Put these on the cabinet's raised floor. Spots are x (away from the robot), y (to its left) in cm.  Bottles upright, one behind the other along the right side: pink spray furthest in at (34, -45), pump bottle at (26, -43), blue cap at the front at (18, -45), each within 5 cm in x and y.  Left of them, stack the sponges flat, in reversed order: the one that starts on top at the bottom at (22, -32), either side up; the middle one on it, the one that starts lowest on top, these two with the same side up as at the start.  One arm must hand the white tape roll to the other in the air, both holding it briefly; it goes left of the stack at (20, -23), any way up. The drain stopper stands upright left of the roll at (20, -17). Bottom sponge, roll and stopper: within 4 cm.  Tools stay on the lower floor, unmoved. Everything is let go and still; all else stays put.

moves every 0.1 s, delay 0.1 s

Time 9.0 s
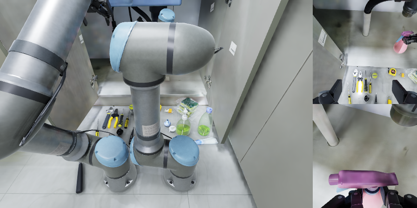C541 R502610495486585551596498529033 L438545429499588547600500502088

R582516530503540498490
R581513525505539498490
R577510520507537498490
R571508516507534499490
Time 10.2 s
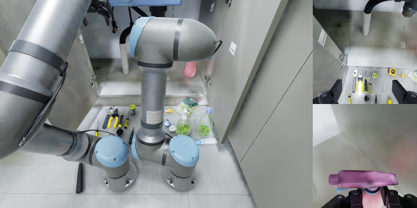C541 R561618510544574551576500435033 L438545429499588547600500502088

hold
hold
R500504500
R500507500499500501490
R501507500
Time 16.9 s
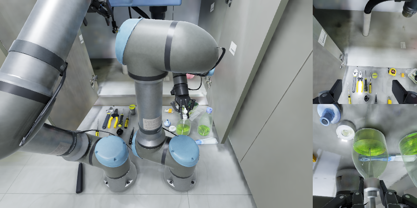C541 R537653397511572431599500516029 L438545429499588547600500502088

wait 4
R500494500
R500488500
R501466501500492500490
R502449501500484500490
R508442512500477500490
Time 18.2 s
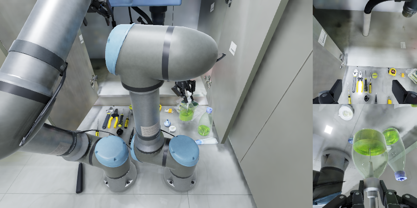C541 R542628406533572438588500547029 L438545429499588547600500502088

R526465546500478501490
R526465547500478500490
R526465547500478500490
R522470539500482500490
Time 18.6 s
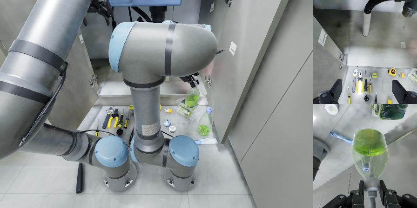C541 R552615423548572450571501570029 L438545429499588547600500502088

R517476531500485500490
R509487516500492500490
R504495508500496500490
hold
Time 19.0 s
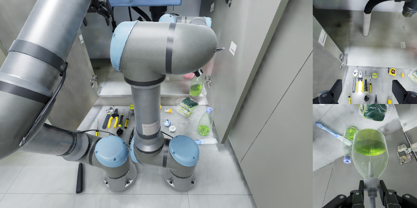C541 R557607432556572459559501581029 L438545429499588547600500502088

hold
hold
hold
R501502508500498500490
R504507528501493501490
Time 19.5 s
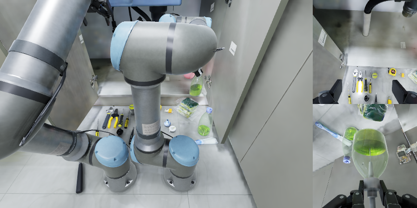C541 R557607433556572459558501581029 L438545429499588547600500502088

R508513557501486502490
R511518580501480502490
R510522593501476501490
R508523593501475499490
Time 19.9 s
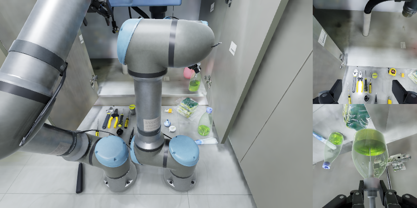C541 R561613458562574473539501592029 L438545429499588547600500502088

R505521585500477498490
R503517568500481498490
R501511544500488498490
R500505520500494499490
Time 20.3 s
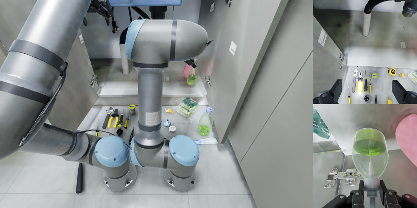C541 R562620483568572489516500599029 L438545429499588547600500502088

R500501506
R500499501
hold
hold
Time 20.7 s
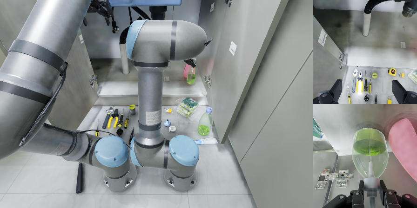C541 R562621486569572491513500599029 L438545429499588547600500502088

R499502501
R499504501
R499506501
R500507500
R500505500500501500515
R500503500500501500515
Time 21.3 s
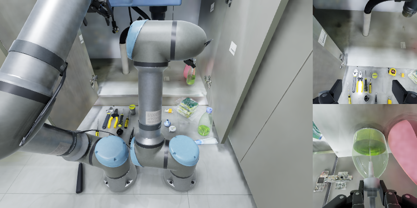C541 R562622486569572491513500599029 L438545429499588547600500502088

R500501500500501500515
R500500500500500500510
R495496501
R491492501
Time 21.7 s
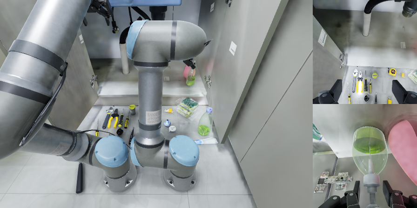C541 R562623486569572490514500599044 L438545429499588547600500502088

R480481500
R472473499
R471467486
R477469473
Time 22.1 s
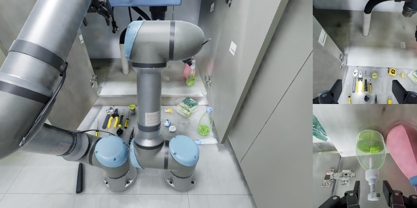C541 R555616486569572490514500599044 L438545429499588547600500502088

R485475468501500500540
R488480475500500500540
R494490487500500500540
R497495494500500500531
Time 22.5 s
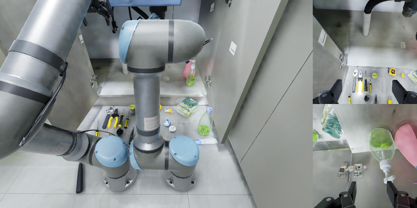C541 R549607476569572491514500599063 L438545429499588547600500502088

R499499499501500500519
R499499499500500501507
hold
hold
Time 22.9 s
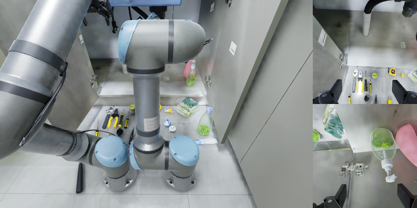C541 R548607476568572491514500599088 L438545429499588547600500502088

hold
hold
R502505497501502501500
R507518490504505504500
R514537479507510508500
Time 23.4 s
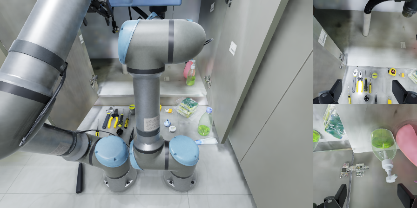C541 R549608475568573490515499599088 L438545429499588547600500502088

R518554468511515513500
R518565460514519515500
R515571454516521517500
R510571452517522517500
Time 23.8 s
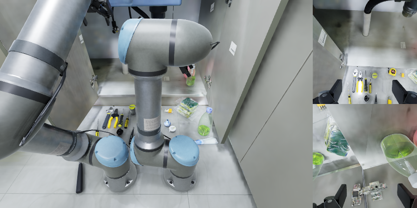C541 R555628463553584490535489593088 L438545429499588547600500502088

R504567452518521517500
R499559456517519515500
R496549462515516513500
R494536472511513510500
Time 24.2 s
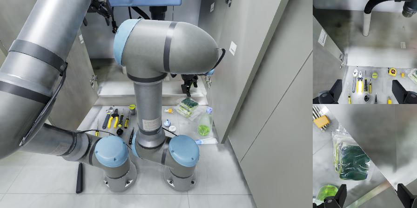C541 R556653445531595500562479575088 L438545429499588547600500502088

R495522482507508507500
R497509492503504503500
R499503498
hold
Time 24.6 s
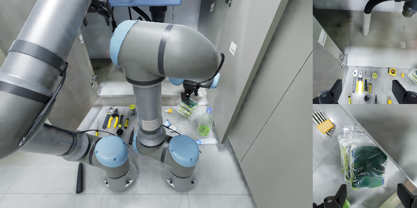C541 R555659440526596504569478569088 L438545429499588547600500502088

hold
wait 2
R500505500
R500510500500501500500
R501513500
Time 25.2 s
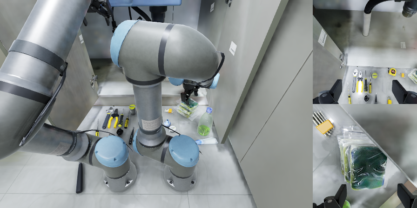C541 R555660441526596504569478569088 L438545429499588547600500502088

R501513500500502500500
R501513500500502500500
R500514500
R500514500500502500500
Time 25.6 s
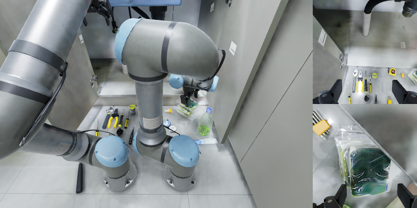C541 R555664441526596504571478567088 L438545429499588547600500502088

R500513500500502500500
R501510500
R500508500
R500504500500500500460
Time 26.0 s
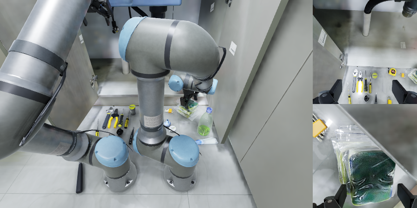C541 R555669441526596503572478566088 L438545429499588547600500502088

R500502500499500500460
R500500500500500500460
R500500500500500500460
R500500500500500500460
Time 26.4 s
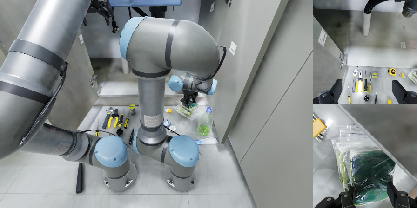C541 R555669441526596503572478566052 L438545429499588547600500502088

R500500500500500500460
R500500500500500500463
R500500501500500500466
R500500501500500501466
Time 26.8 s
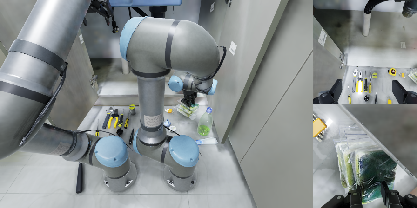C541 R555669441526596503572478566035 L438545429499588547600500502088

R500500501500500501466
hold
hold
hold
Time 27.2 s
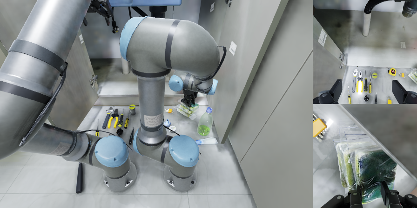C541 R555669441526597502572479566035 L438545429499588547600500502088

hold
R500495498
R500490496
R501480481500503500490
R502473468500507500474
R502462473501509499482
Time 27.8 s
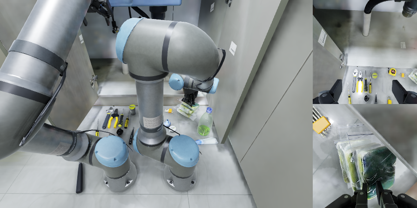C541 R555665437526597502574479564012 L438545429499588547600500502088

R501456489501509499494
R496458516500509500500
R493464531500509500500
R492475535500507500500
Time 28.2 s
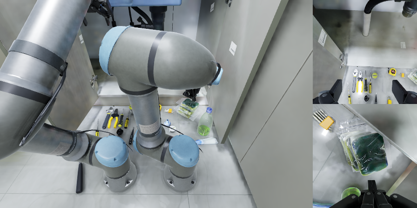C541 R555650435526597499581479555000 L438545429499588547600500502088

R494481527500506500500
R496490514500503500500
R498496506
hold
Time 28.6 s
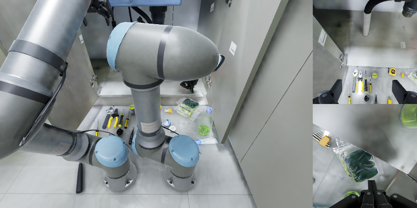C541 R553644444526597497584479550000 L438545429499588547600500502088

hold
hold
hold
R502505498499498500540
R504510496497495500540
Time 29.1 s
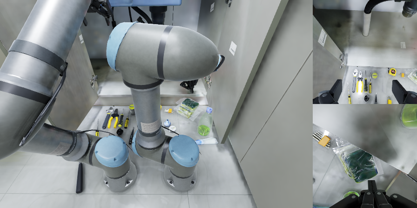C541 R553644444526596497584479550001 L438545429499588547600500502088

R505514495496493500540
R505515495496493500540
R504515495496493500540
R505515494496493500540
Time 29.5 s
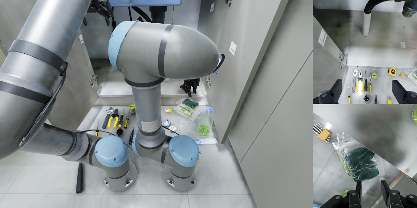C541 R555649442527596495579481559050 L438545429499588547600500502088

R505515495496493501537
R505515495496493501525
R504515495496493500513
R504515494496493500500
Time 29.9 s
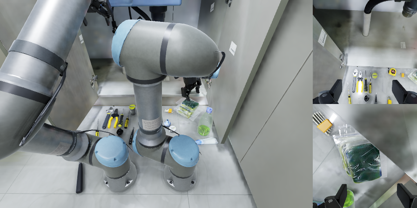C541 R556654440527596493574484566087 L438545429499588547600500502088

R505515495496493500500
R505515495495493500500
R503515497497496500500
R501514498
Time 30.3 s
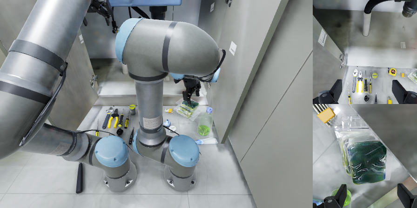C541 R558659438528596491568488573087 L438545429499588547600500502088

R500514500
R500514500
R500514500
R500513499
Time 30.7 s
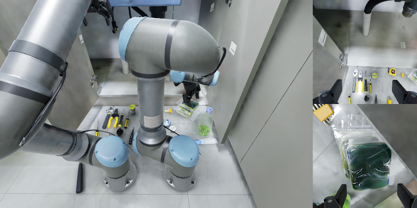C541 R558664438528596490567488573087 L438545429499588547600500502088

R500514500
R500514500
R500511500
R500508499
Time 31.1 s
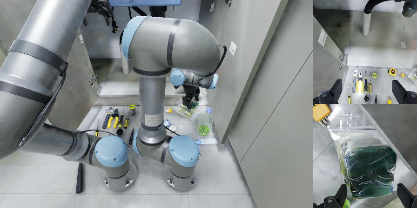C541 R558668438527596490567488573087 L438545429499588547600500502088

R500504500500500500460
R500503500500500500460
R500501500500500500460
R500501500500500500460
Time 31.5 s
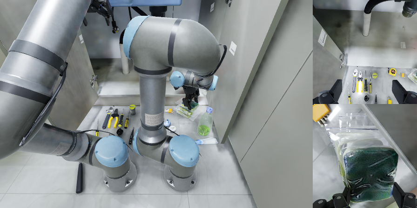C541 R558670438528596490567488573066 L438545429499588547600500502088

R500501500500500500460
R500501500500500500460
R500501499500500500460
R500500499
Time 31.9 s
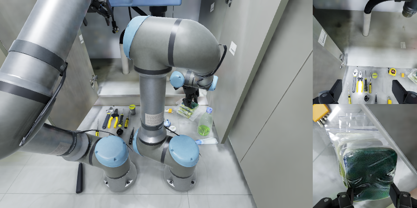C541 R558670438528596490567488573061 L438545429499588547600500502088

R500500500
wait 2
R500496499
R499493497
R498493491
R498495487
R498498489
R497490490
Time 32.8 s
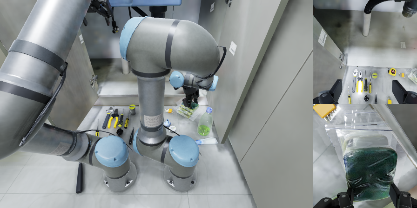C541 R557668435528596491567488573061 L438545429499588547600500502088

R495483488
R495466487500504500490
R496455490500508500490
R493453510500511500490
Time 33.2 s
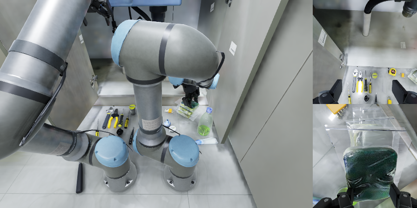C541 R556657430527596489570488570061 L438545429499588547600500502088

R489460526500511500490
R484467540500511500490
R483468540500511500490
R485474535500509500490
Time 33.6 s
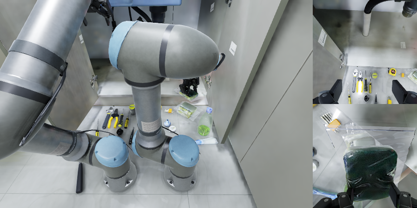C541 R552645440526596486579488561061 L438545429499588547600500502088

R489480528500507500490
R494490514500504501490
R497496506
hold
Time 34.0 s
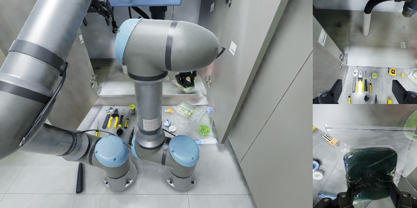C541 R548638449524596484583488554061 L438545429499588547600500502088

hold
hold
R495503507500502500490
R483510522500505500490
R466520540500510500490
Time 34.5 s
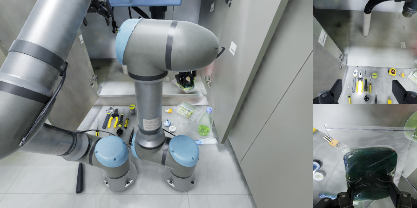C541 R547639450524596483584488553061 L438545429499588547600500502088

R454528549500513500490
R452529546500513500490
R464523531499509500490
R482512514499504500490
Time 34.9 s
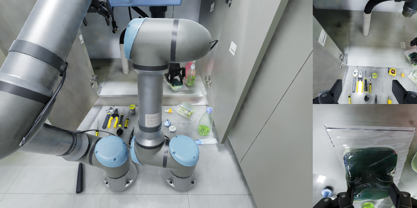C541 R532648466521596480591488540061 L438545429499588547600500502088

R495504503
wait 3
R500504499
R501509499501501500490
R501510499
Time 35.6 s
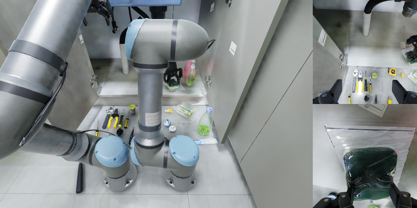C541 R529651469521596479592488538061 L438545429499588547600500502088

R501508499
R500504500500500500527
R500503499500500500527
R500501499499500500527
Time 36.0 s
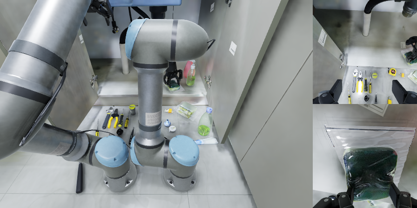C541 R529652469521596480592488537067 L438545429499588547600500502088

R500501499499500500521
R500500500500500500508
hold
R500494499
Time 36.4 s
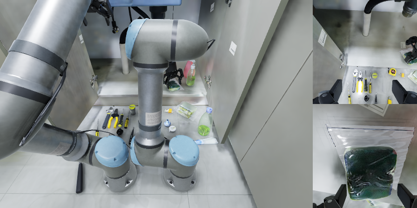C541 R529653469521596480592488537088 L438545429499588547600500502088

R500488499
R506475494
R512467488
R522464478
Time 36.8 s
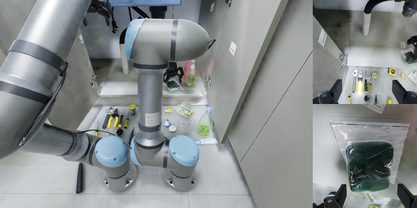C541 R530647467520596480592488537088 L438545429499588547600500502088

R526467473
R529470469
R528471469
R523476474
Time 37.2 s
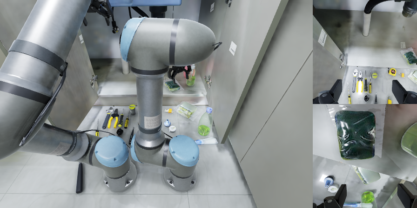C541 R539635457521596480592488537088 L438545429499588547600500502088

R519481479
R510490489
R505496495
hold
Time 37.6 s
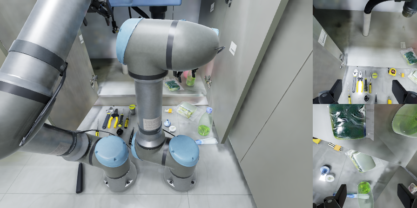C541 R545629451521596480592488537088 L438545429499588547600500502088

hold
R501505499500499500500
R506517498500495500500
R511534495501489501500
R516548490502484502500
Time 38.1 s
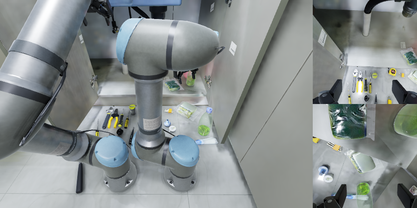C541 R547633450521596481590488541088 L438545429499588547600500502088

R517556484502481502500
R516558478502480501500
R513555474501480500500
R510547473501482499500
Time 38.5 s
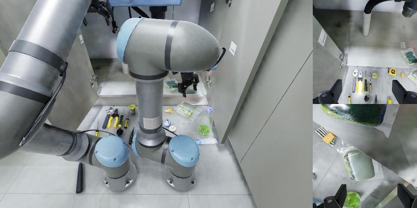C541 R553656443523597489576489563088 L438545429499588547600500502088

R507536477501486499500
R504522484501491499500
R502509493500496500500
R501501499
